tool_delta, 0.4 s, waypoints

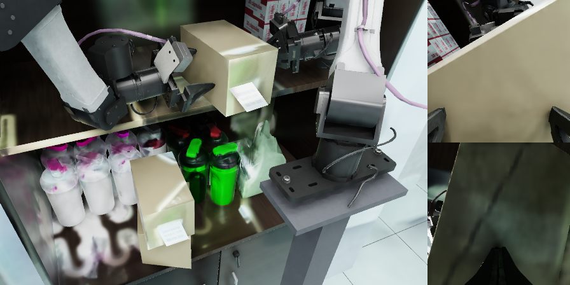R 106 311 724, -97 23 -4, 19 89 41, 0. L -20 320 662, 87 -4 49, 45 48 -75, 85. Camera 830, 2 61 79, 100 -3 0

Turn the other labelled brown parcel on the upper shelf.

R497488510503494498500 L521501502500510502499
